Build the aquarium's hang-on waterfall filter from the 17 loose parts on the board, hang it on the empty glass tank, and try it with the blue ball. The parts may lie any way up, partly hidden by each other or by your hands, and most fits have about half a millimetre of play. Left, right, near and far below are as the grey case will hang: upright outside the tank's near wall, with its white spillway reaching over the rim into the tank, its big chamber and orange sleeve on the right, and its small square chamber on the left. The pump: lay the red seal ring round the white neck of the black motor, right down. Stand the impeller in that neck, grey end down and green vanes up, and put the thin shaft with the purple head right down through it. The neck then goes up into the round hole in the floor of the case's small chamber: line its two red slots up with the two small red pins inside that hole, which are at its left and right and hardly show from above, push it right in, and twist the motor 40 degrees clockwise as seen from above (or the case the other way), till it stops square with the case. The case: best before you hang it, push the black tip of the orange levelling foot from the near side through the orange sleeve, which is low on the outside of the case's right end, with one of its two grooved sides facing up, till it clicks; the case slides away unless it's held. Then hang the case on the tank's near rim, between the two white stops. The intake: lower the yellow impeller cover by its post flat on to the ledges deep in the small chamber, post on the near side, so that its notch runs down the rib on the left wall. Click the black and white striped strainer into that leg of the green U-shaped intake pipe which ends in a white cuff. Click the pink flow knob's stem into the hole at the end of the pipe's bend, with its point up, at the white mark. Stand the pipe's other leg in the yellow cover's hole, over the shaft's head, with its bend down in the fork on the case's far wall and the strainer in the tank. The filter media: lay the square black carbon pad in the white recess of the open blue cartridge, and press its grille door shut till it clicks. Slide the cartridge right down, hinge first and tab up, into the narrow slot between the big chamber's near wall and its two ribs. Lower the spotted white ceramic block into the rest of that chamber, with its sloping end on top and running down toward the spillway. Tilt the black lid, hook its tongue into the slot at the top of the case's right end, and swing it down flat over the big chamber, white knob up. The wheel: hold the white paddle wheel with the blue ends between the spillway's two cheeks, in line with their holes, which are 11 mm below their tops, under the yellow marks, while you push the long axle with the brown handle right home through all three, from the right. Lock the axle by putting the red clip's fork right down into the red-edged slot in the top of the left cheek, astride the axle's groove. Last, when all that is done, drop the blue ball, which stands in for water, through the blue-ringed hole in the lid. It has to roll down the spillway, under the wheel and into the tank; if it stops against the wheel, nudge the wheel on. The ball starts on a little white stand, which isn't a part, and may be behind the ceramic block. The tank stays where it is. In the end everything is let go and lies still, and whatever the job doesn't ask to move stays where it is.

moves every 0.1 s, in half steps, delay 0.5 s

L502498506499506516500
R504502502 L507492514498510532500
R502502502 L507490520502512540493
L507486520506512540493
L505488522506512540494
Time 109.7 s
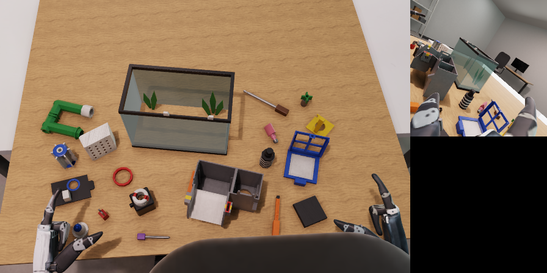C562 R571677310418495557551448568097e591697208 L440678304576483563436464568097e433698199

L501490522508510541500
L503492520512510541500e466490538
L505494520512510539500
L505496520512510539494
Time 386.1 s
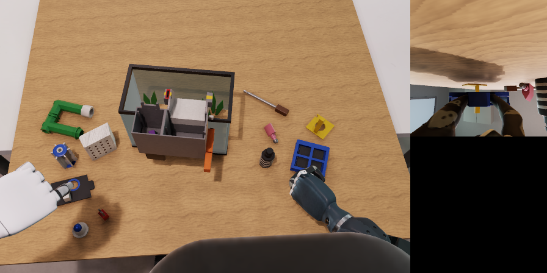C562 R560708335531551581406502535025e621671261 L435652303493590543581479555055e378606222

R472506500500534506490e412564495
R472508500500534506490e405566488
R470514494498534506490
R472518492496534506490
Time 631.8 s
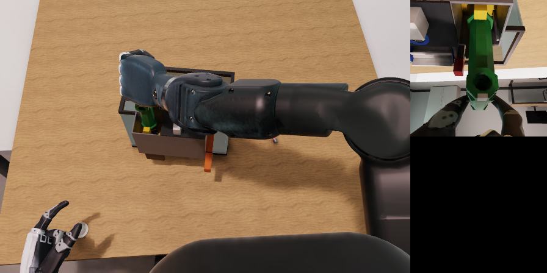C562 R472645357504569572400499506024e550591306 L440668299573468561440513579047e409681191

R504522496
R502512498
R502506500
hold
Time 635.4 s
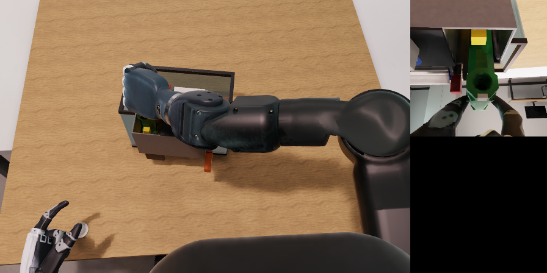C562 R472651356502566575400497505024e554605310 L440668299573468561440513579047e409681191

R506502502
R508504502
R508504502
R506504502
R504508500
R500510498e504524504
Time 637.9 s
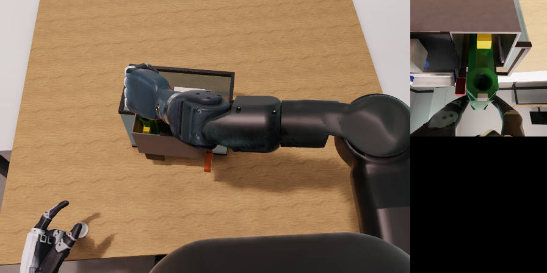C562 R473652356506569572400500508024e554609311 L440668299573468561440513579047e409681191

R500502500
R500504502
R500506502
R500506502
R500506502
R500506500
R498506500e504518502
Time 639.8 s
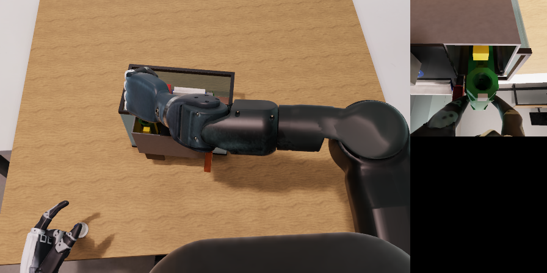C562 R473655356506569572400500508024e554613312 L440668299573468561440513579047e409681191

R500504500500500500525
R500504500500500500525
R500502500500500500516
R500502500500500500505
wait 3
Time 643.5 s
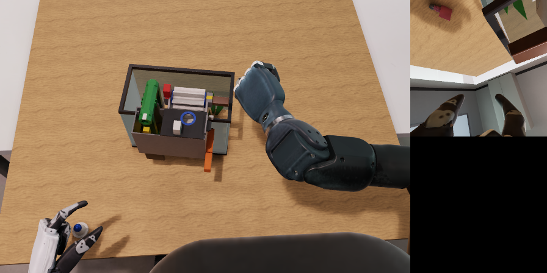C562 R528657362533563570422477557040e591637305 L449667299582505558459435564047e415688196

R507578488492512504500 L508498500511502513500e457474519
R508576494500516506500e472578458 L510498501517502517500e454470525
R508586494500518508500e463592448 L510500503517502521500
R501606486494516508500 L508498502519500521495
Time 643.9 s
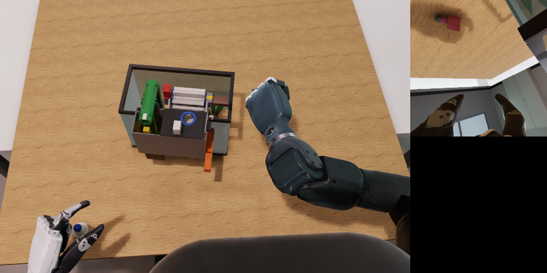C562 R534671363539564567432471567040e591655300 L450666299579508561467422553047e413687198

R495606486494516506500 L508496500521500519495e474484524
R495596490496516508500 L510496501519502519500
R491566487494510506500 L512498503523502523500
R491540483494502504500e468540464 L512494503528500526500
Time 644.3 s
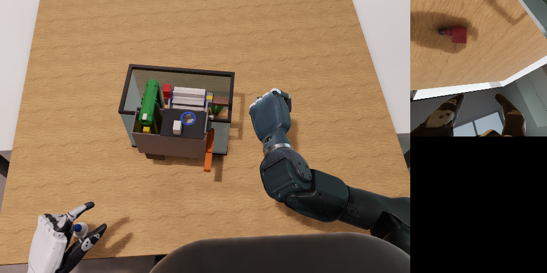C562 R538682363544564563441468574040e586669293 L451666299578510561476414545047e405683202

R496512492e476530470 L514494503528500526500e474482534
R496508494 L512494501530502526500e470476538
R494512492 L512496501530504528500
R498504496e479518481 L512494505530502526500
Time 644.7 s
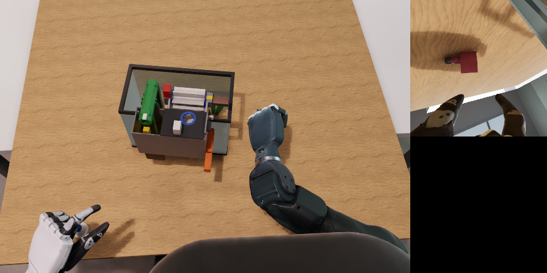C562 R538698363548566558450467580040e579683284 L453666299577513563489406532043e402681206

Re473522476 L512492505530502526500e476478539
R492510494 L512490505533502524500e469468542
R490510493 L512494503532504528495
L512494503532504528495
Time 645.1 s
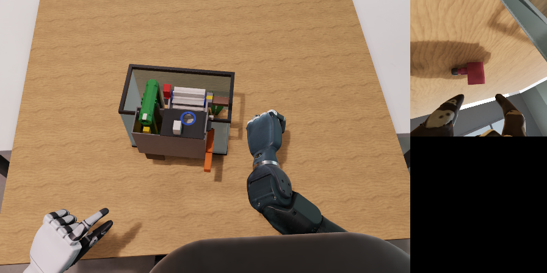C562 R538701362548567556452467581040e575688279 L456665298575514565508401512043e398678211

Re471518478 L512492503532502526500
Re468522474 L510492505533502524500e480472535
R491512489 L510490505533504524500e476468539
R489510491 L512494503530506528500
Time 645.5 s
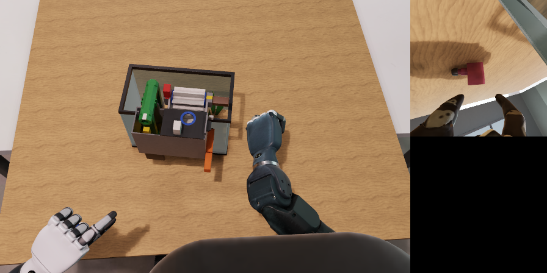C562 R538701362548567557452466581040e572690276 L459664298573513567526404490041e394675217

L512492503532506526500
Re483508489 L514492501532506526500
Re481510487 L514490501533506524500
R494506494 L514488499533506524500
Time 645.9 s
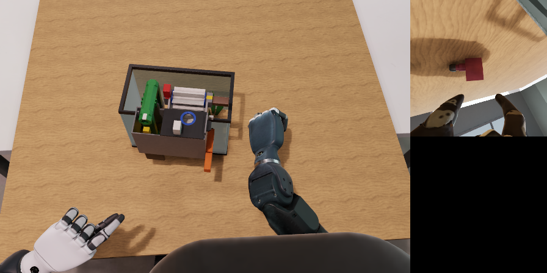C562 R538700363548567557452466581040e568692274 L462664298572511569542414469038e392673223

R494504496 L514488501533506524500e484468529
L512488501532506526500e482464531
L512492501532508528500
L512490501532506526500
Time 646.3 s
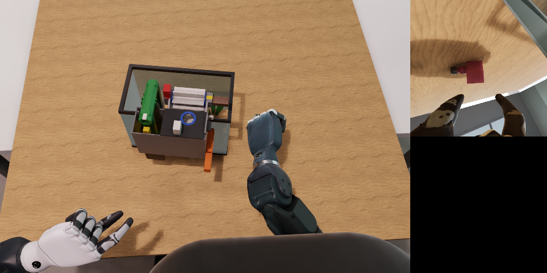C562 R538700362548567557452467581040e567693272 L464664298573510568555432451038e390669228

Re488504493 L514490501532506526500
Re486504493 L514490501530506526500e484456529
R496504496 L512490503530506526500e482450531
R496504496 L512494501530508530500
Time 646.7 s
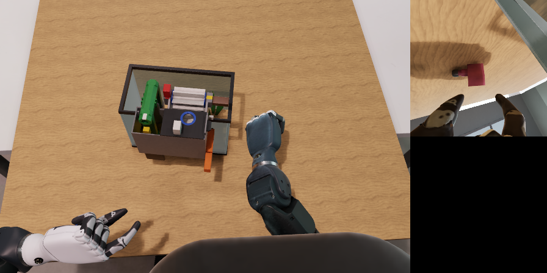C562 R537701362548568556452467581040e565694271 L467663297574509567563456436038e387664233

L514492501530506528500
L514492501530506528500
L514492499530506528500e488450527
L514490501530506528500e488444529
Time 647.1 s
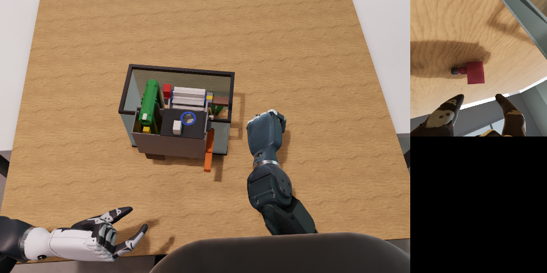C562 R538700362548567556452467581040e564694270 L470662297575508565565482427038e385659238

L512490499530508530500
L512490501530506530500
L514490501530506530500
L514490501530506530500e498454530
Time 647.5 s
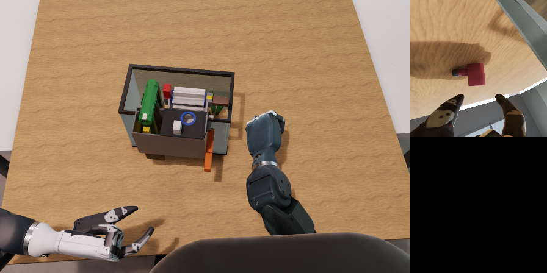C562 R538701362548567556452467581040e564695270 L473662296576510564563510423038e383652242

L510490501519504517500e499464520
L502490500508502506500
L500496504
hold
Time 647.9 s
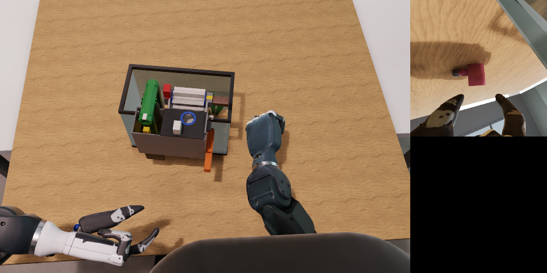C562 R538701362548567556452467581040e564695270 L476662296577513563555538425038e382644247

hold
hold
hold
hold
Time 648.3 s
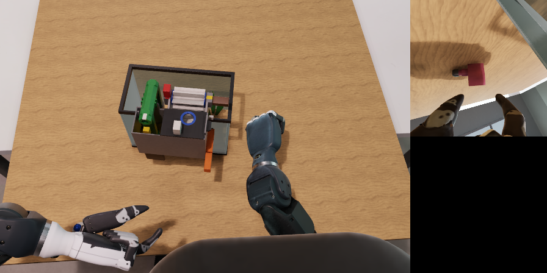C562 R538701362548567556452467581040e564695270 L477661295577515562548551429038e382640250

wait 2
R508514506498502500500
R515524513
R517526513
R515520511
R513518509
R514518507
R512516507
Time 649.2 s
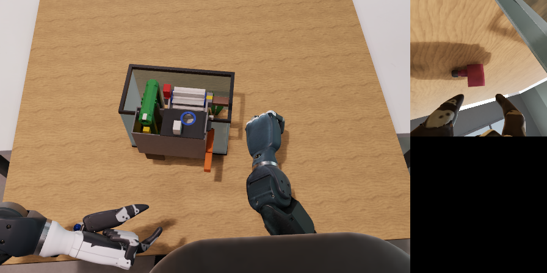C562 R538702362548567557451467581040e564695270 L477661296577515563548551429038e382639250

R512516507e490504493
R512514507e488504493
R504516500
R496512500
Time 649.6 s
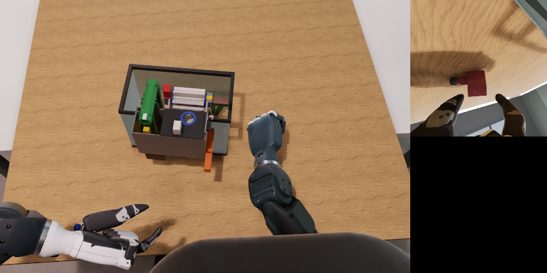C562 R539705364548567556451467581040e564695270 L477661296577515563548551429038e382639250

R498506500
hold
hold
hold
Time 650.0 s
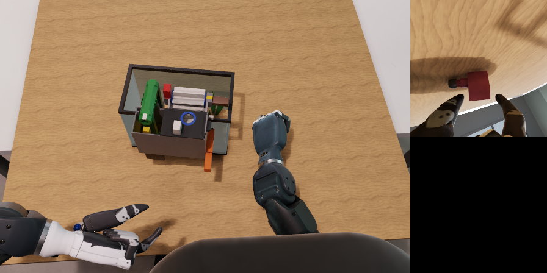C562 R542708366548567556452466581040e564695269 L477661296577515563548551429038e382639250

R500500500500500500460
R500500500500500500460
R502500500500502500479
R502500500500502500479
R500500500498500500479
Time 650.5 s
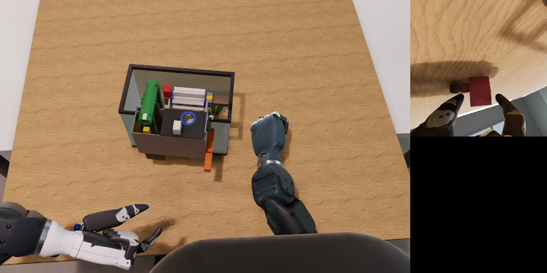C562 R541709366548568556452467581040e563695269 L477661296577515563548551429038e382639250

R500472502
R500444502
R498428506
R500422508
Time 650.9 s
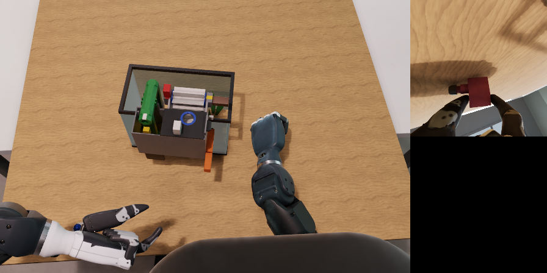C562 R541709366548568556452467581025e563695269 L477661296577515563548551429038e382639250

R502450506
R502476506
R504494502
R504498502
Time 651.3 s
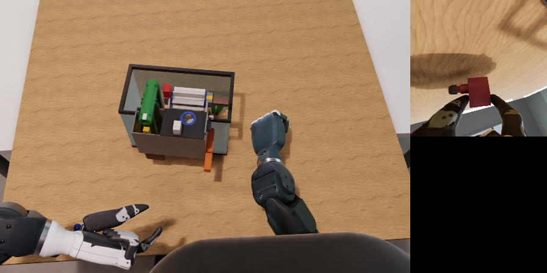C562 R541704365549569554452470582025e563695270 L477661296577515563548551429038e382639250

R504500500
R504500500
R504500500
R504500500
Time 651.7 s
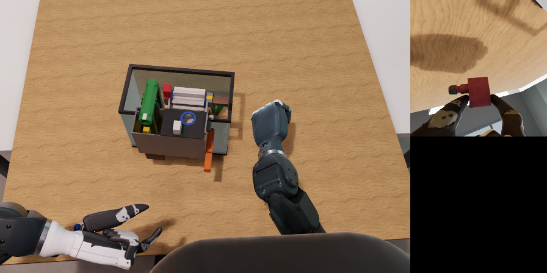C562 R540696366548568555452467581025e563693273 L477661296577515563548551429038e382639250

R504500500
hold
hold
hold
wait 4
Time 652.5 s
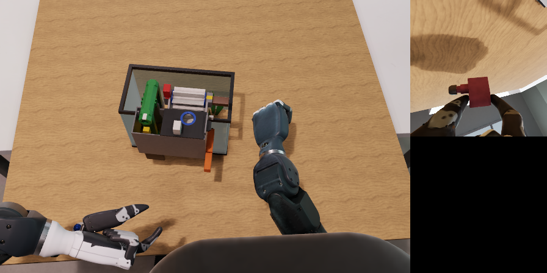C562 R541696365548568555452468582025e564693273 L477661296577515563548551429038e382640251

hold
R489490487504488498490 L523504517
R476478472508478498490 L546510537
R476476466510476499490 L559506544
R474474458510472497490 L541498525e521500547
R471466452512466497490 L518494507e505482520
R486478469508478496490e551496493 L502494500
R490480471510480497490e558490500 L500496500
R480468465512472497490
R475458456516466497490
